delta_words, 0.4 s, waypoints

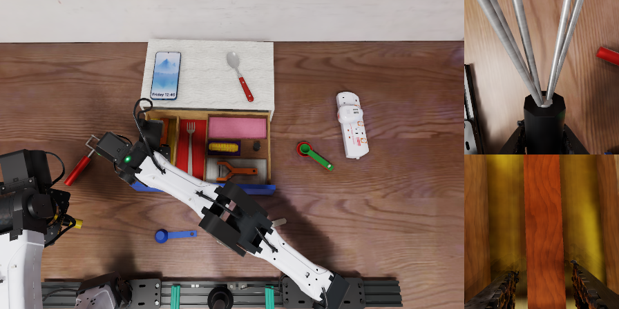R -203 838 293, 2 87 50, 100 0 -5, 38. L -385 673 88, -41 91 6, 17 1 98, 20. Camera 866, 1 95 32, 100 -1 0

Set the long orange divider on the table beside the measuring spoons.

R right 3 down 5 near 3 tipnear 1 close 4 L right 0 close 20
